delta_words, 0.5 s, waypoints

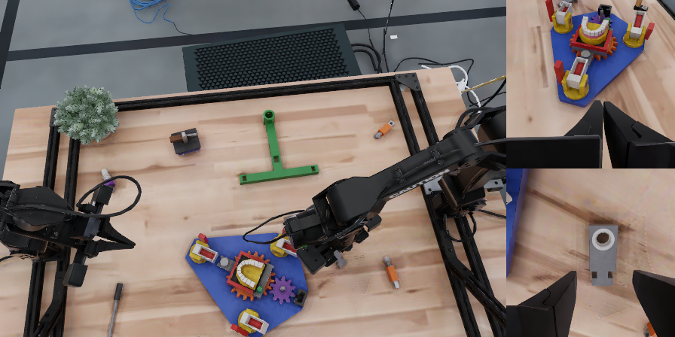R 169 831 181, 11 98 -14, 82 -1 58, 41. L -249 718 168, 79 60 -12, -15 -1 -99, 0. Camera 884, -1 91 41, 100 2 0

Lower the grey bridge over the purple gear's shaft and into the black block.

R right 4 down 33 near 5 tipaway 0 open 1 L right 0 tipaway 0
